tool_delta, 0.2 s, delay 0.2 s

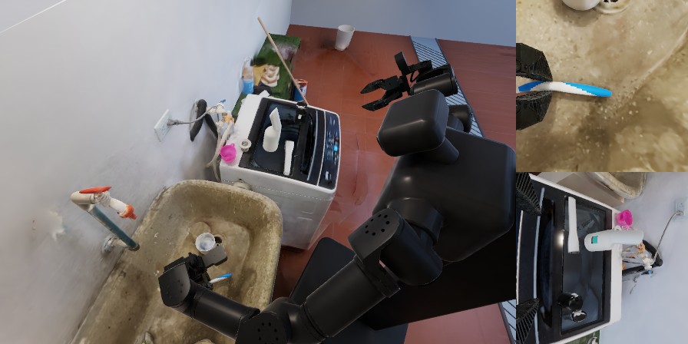R 426 644 871, -79 59 16, 19 -1 98, 95. L -184 980 224, 16 98 7, 47 -1 -88, 12. Camera 1018, 0 79 61, 100 0 0

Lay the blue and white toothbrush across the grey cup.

L533410451508500468488
